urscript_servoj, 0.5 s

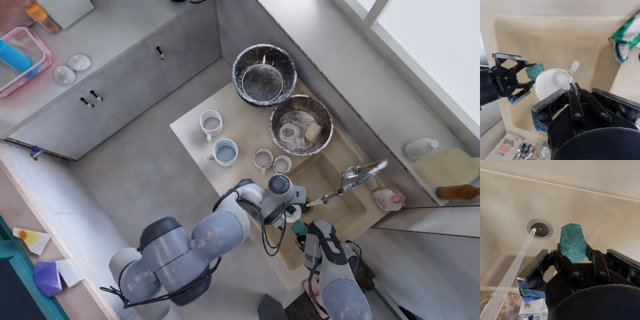R joints 10 25 10 -139 83 162 -138, 438 -121 127, 9 43 -90, -97 24 1, 55. L joints -22 23 -7 -126 -20 150 6, 486 11 205, -5 -21 -98, 27 94 -22, 7. Camera 357 139 1562, 14 9 -99, 51 -86 -1
servoj([0.1818, 0.4368, 0.1737, -2.4195, 1.4571, 2.8229, -2.4089]) # right
rq_move(95) # right
servoj([-0.3789, 0.3963, -0.1135, -2.1937, -0.3537, 2.6261, 0.0982]) # left
rq_move(233) # left

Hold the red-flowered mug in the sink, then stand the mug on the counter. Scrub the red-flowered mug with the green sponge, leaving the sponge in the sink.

servoj([0.2477, 0.5323, 0.1678, -2.3454, 1.3871, 2.9187, -2.3015]) # right
rq_move(210) # right
servoj([-0.3731, 0.2076, -0.0767, -2.2314, -0.2771, 2.4648, 0.0412]) # left
rq_move(255) # left
